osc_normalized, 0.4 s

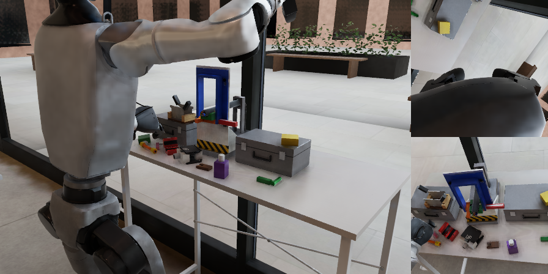R 354 -238 414, 66 14 -74, 59 52 62, 40, tips -26 62 129, -27 111 126, -56 47 56. L 324 243 31, 35 59 -73, 85 -53 -2, 53, tips 14 46 127, 13 108 132, 44 34 51. Camera -389 -638 381, 72 62 -30, 65 -76 0

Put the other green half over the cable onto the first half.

[0.000, 0.000, 0.000, 0.000, 0.000, 0.000, 0.04, 0.000, 0.000, 0.000, 0.000, 0.000, 0.000, 0.000, 0.000, 0.000, -0.003, 0.002, -0.001, 0.000, 0.000, 0.000, -0.22, 0.000, 0.000, 0.000, 0.001, 0.006, 0.000, 0.000, 0.000, 0.000]
